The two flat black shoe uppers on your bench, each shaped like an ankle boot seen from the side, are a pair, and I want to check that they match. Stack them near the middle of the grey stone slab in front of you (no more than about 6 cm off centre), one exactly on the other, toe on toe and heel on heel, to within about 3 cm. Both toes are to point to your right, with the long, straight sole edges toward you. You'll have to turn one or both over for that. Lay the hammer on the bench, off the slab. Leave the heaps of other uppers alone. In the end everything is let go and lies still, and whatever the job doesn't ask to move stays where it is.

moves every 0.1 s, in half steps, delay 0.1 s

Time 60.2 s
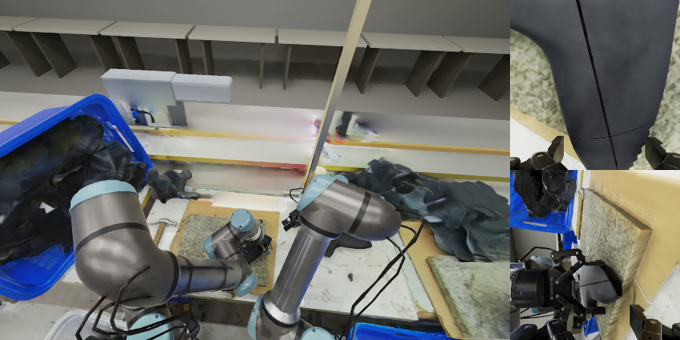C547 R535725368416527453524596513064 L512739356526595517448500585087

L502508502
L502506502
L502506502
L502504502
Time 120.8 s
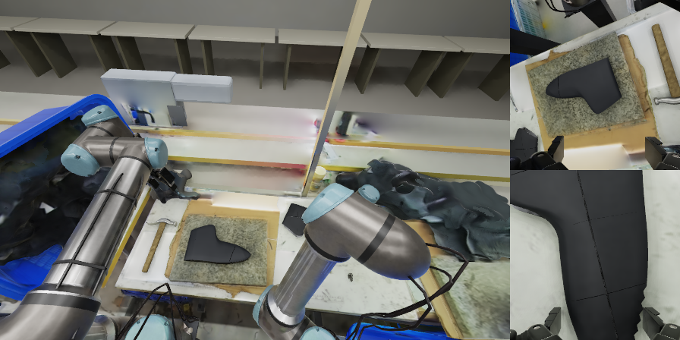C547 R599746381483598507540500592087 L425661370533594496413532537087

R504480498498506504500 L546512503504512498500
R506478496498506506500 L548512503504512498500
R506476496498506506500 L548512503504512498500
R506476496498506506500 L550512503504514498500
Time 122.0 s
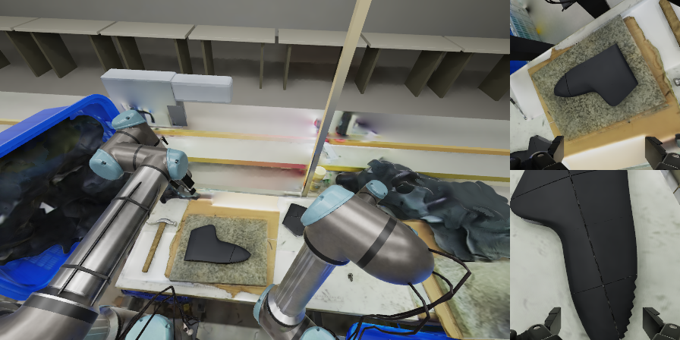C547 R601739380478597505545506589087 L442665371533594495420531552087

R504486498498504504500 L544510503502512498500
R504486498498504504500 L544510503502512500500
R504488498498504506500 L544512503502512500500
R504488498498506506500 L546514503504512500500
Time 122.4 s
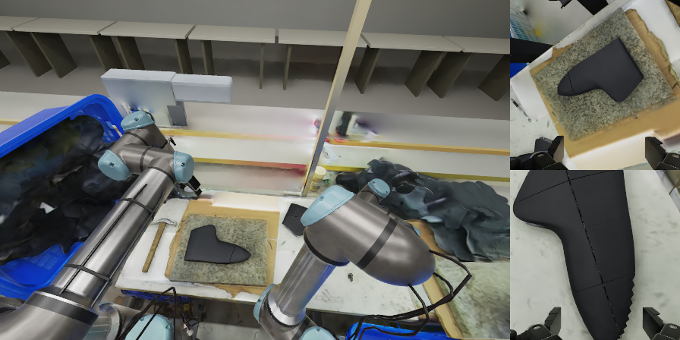C547 R601738380477597504547508588087 L448666372534594494424531557087

R504490496498506506500 L546514503504512500500
R506490496498506506500 L548514503504512498500
R506490496498506506500 L548514503504512498500
R506490498498506506500 L548514505504514498500
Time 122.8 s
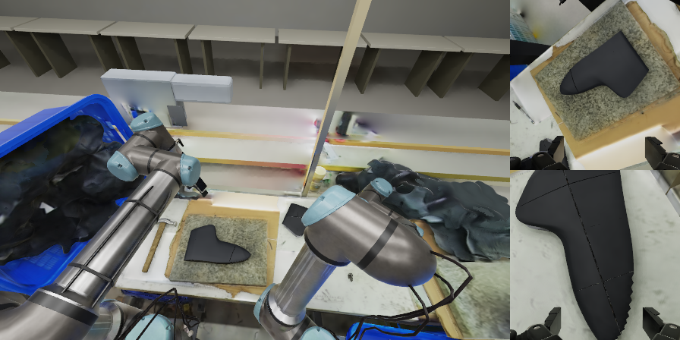C547 R602736379474597504549510587087 L453668372534594495427530561087

R504490498498506504500 L544514503502512498500
R504490498498506506500 L544514503502512500500
R504490498498506506500 L544514503502512500500
R504490498498506506500 L546514503502512500500
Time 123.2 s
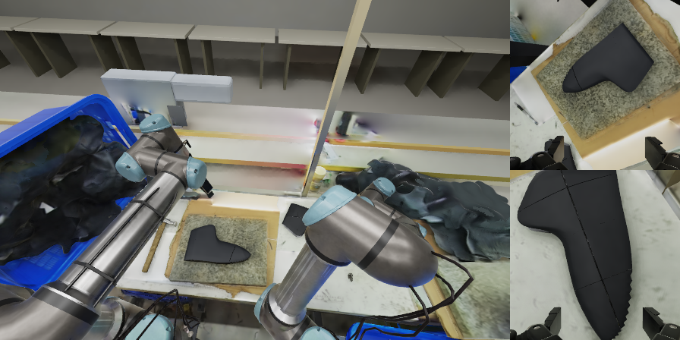C547 R602735379472596503550512586087 L459669373534594494430529565087

R506490496498508506500 L546514505504512500500
R506492496495508508500 L548514505504514500500
R506492496495508508500 L548514505504514498500
R506492496495508508500 L548514503504514498500
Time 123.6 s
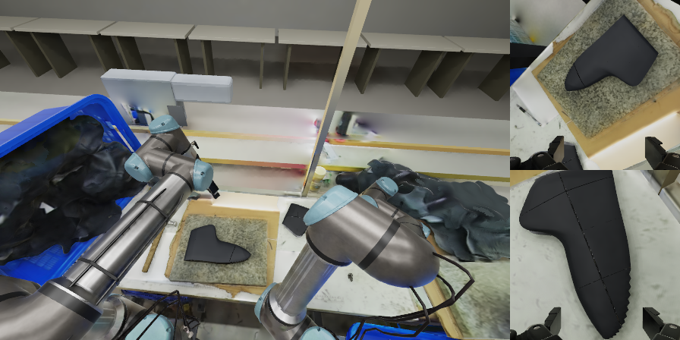C547 R603734379470595503553514584087 L464670373533594494434528569087

R504494496495508508500 L542512503504512498500
R504494496497508508500 L542512503502512500500
R506496496495508508500 L544514503502512500500
R506496496495508508500 L546514503502512500500
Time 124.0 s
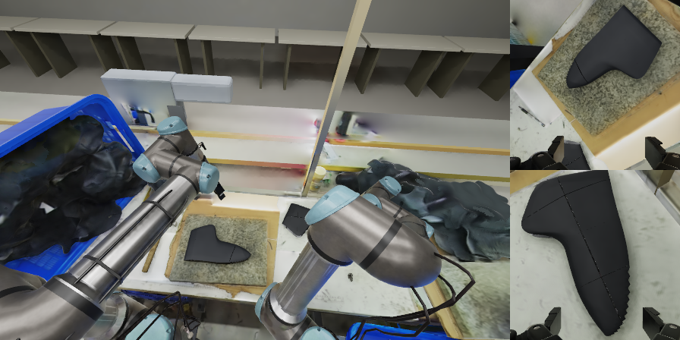C547 R604733378467594502555517582087 L469672373533594493437528573087

R506496496495510510500 L548514503504512500500
R506494496495510510500 L548514503504512498500
R506494496495510510500 L548514503504514498500
R506494496495510510500 L548514503504514498500
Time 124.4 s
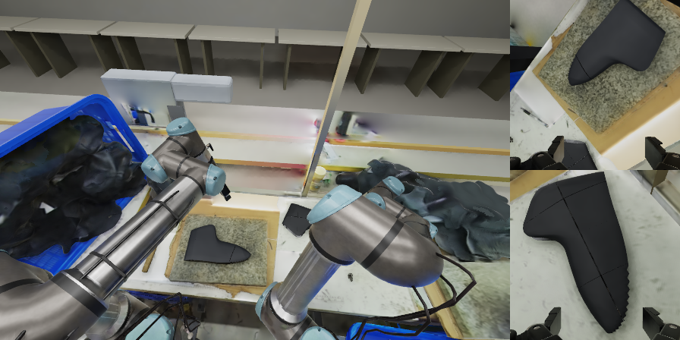C547 R604732378464593502557520579087 L475673374533594493441527576087

R506496496495508508500 L542514503504512500500
R506496496495510510500 L544512503504512500500
R508496497495510510500 L544514503502512500500
R508496497495512512500 L546514505502512500500
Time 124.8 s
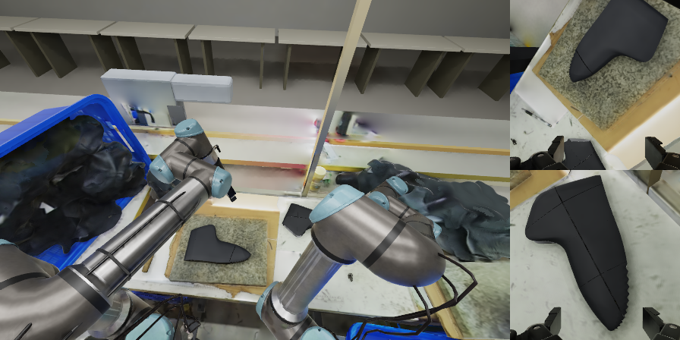C547 R605731378461592502560524577087 L480675374533594492445526580087

R508496497495512512500 L546514505502512498500
R508496497493512512500 L548512505504512498500
R508496497493512512500 L550512505504514498500
R508496495493512512500 L550512505504514498500
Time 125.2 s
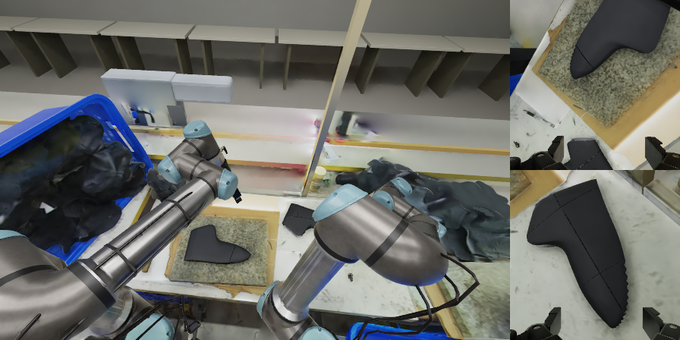C547 R606730377457590501562529573087 L486676374533594492450525583087

R508496497495510510500 L544510505504512500500
R508498497495512510500 L544510505504512500500
R508498497495512510500 L544510505504512500500
R508498497495512512500 L546510505504512498500
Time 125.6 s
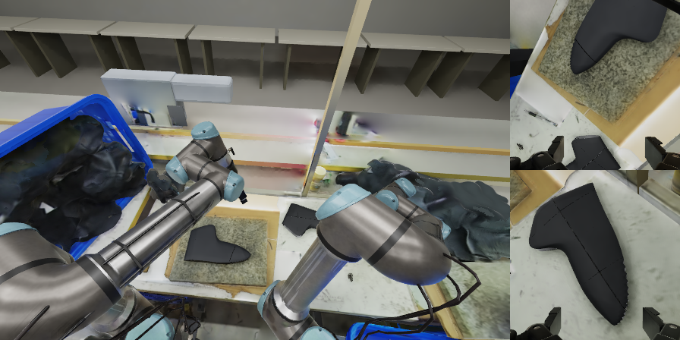C547 R607729377454589502564532570087 L490678375533594491453524585087

R508498495493512512500 L548510505504512498500
R508498495493512512500 L548512505504512498500
R508498495493512512500 L550512505504514498500
R508498497493512512500 L550512505504514498500
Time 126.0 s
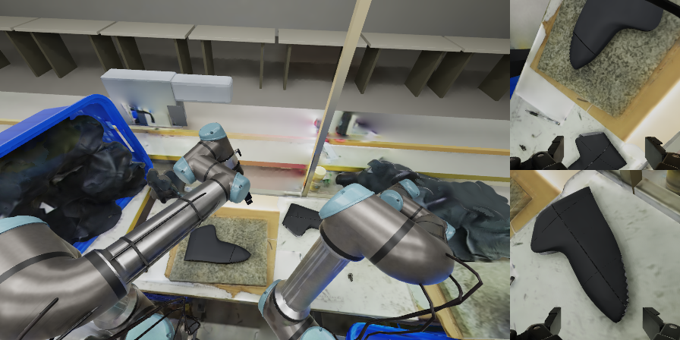C547 R608729376450587502566537566087 L496679375533594491458523588087

R506498496495510510500 L544510505504512500500
R506498496495510510500 L544510505504512500500
R506498496495510510500 L544510505504512500500
R506498496495510510500 L546510505504512500500
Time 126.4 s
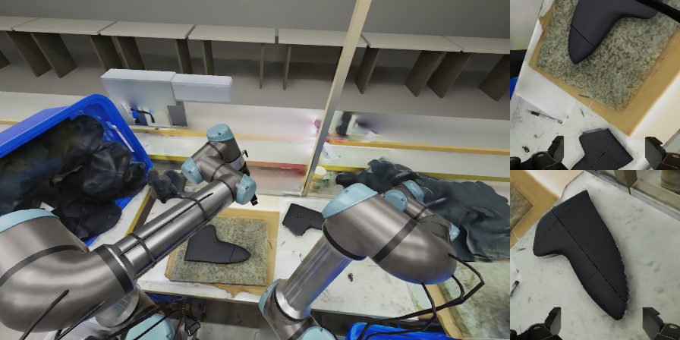C547 R609728376446584502567541562087 L502681376533594491463522590087

R506498496495510510500 L548512505504512498500
R506500496495510510500 L550512505504512498500
R506500496495510510500 L550512505504514498500
R506500496495510510500 L550512505504514498500
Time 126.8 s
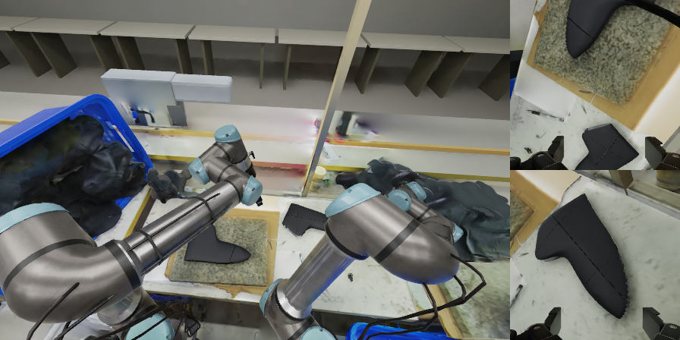C547 R609728375443582503568545558087 L508682376533594490468520593087

R506500498495510508500 L544510505504512500500
R506500498495510508500 L544510505504512500500
R506500498495510508500 L544510505504512500500
R506498496495510510500 L546510505504512498500
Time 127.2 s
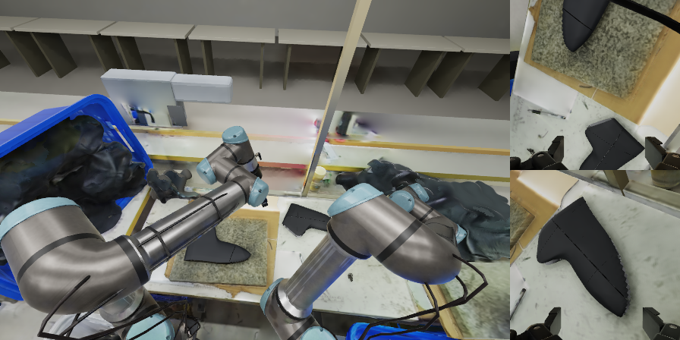C547 R610727375441581504568548555087 L512683376532594490472519594087

R506498496495510510500 L548512505504512498500
R506498496495510510500 L550512505504512498500
R508498497495510510500 L550512505504514498500
R508500497495510510500 L550512505504514498500
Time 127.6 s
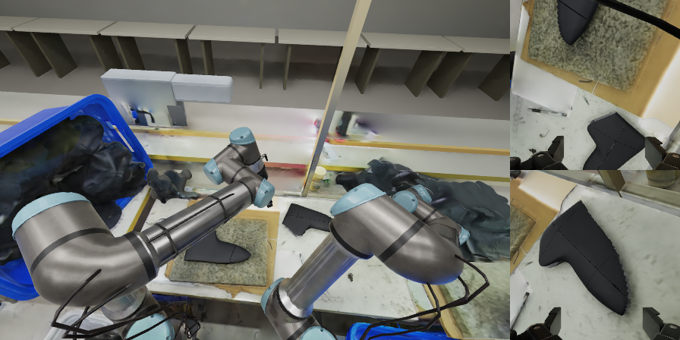C547 R611727375438579505569551552087 L518685377532594490477518596087

R506500496495508508500 L544510505504512500500
R506500496495508508500 L544512505504512500500
R506500496495508510500 L544512505504512500500
R506500496495510510500 L546512505504512498500
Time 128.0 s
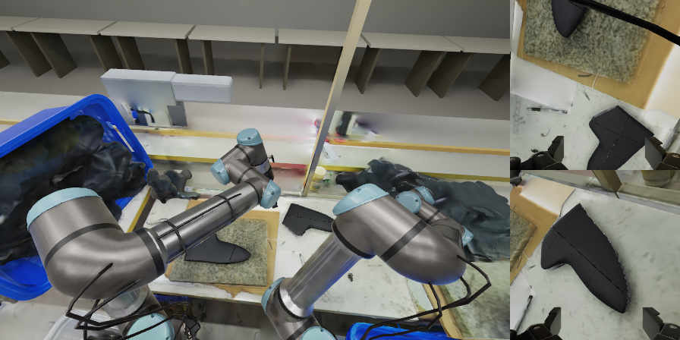C547 R612726375436577505569554548087 L523686377532594490482516597087

R506498498495510510500 L548514503504512498500
R506498498495510510500 L550514503504512498500
R506498498495510510500 L550514503504512498500
R508498497495510510500 L550514505504512500500
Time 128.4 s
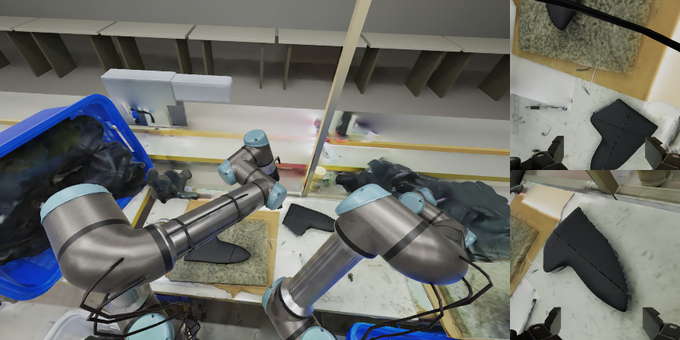C547 R612726374433574506568558544087 L529688378532594490487515598087

R506500496497508508500 L544512505502512500500
R506500496497508508500 L542512505502512500500
R506500496495510508500 L542514505502512500500
R506500496495510510500 L544516503504512500500
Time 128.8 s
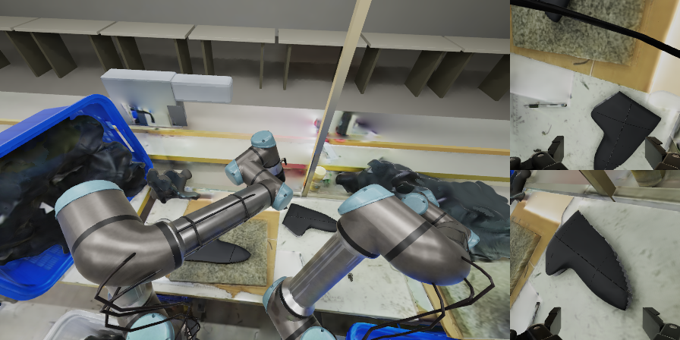C547 R613725374431572508568561541087 L534689378531594489492514599087

R508498497495510510500 L546516503504512498500
R508498497495510510500 L548516505504512498500
R508498497495510510500 L548516505504512498500
R508498497495510510500 L548516505504512498500
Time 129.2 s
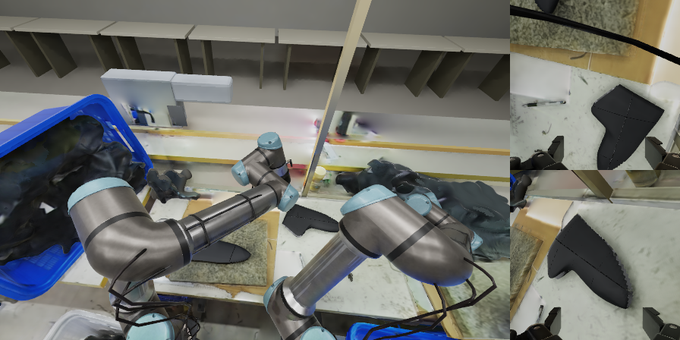C547 R614725373429569509567564537087 L540691378531594489498512599087

R506500498495508508500 L538514504502510500500
R506500498495508508500 L538514504502510500500
R506500498495510510500 L538516504502510500500
R506500498495510510500 L542518503504510500500
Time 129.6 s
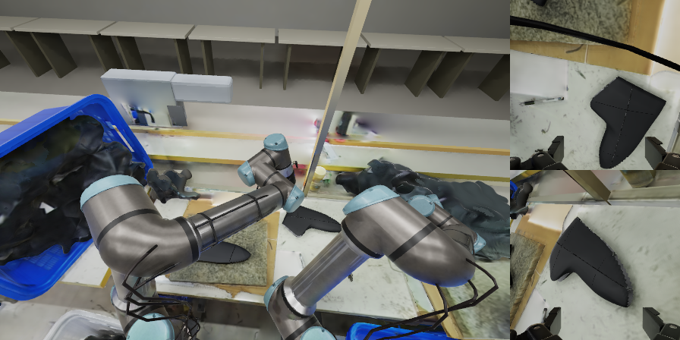C547 R615724373427568510567567534087 L544693379531594488502512599087

R506498496495510510500 L544520503504510498500
R508498497495512510500 L546520503504510498500
R508498497495512510500 L546520505504510498500
R508498497495510510500 L544518505504510498500
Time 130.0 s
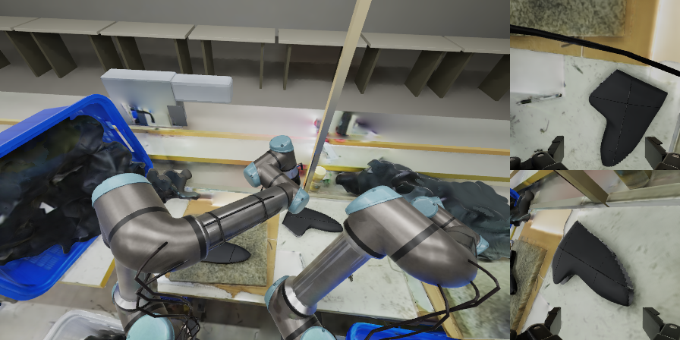C547 R615724373425565512565570530087 L549695379531594489506510599087

R508498497495510510500 L544520505502510500500
R508498497495510512500 L544520505502510500500
R508498497495512512500 L544522503502510500500
R508498497495512512500 L544524503504510500500
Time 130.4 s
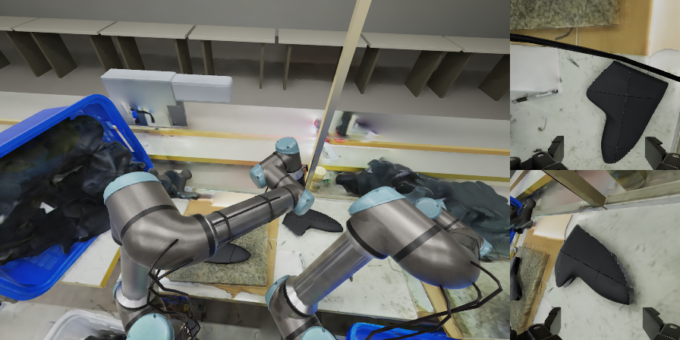C547 R616723373423562514563573525087 L554698380530595488510509599087

R508498497495512512500 L546524503504510498500
R508498497493512510500 L546524503504512498500
R506500498495510510500 L540522505502510498500
R508500499495510510500 L540522505502510500500
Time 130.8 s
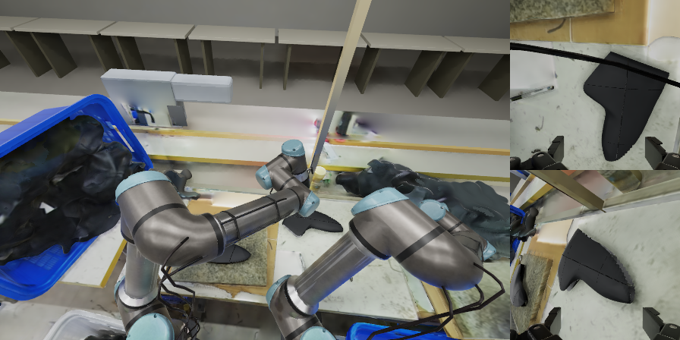C547 R617723372421559517561576520087 L560701380530595488515508599087

R508500497495510510500 L540524505502508500500
R508498497495510510500 L542524503502508500500
R508498497493512512500 L542526503502510500500
R508498497493512512500 L542528503504510498500
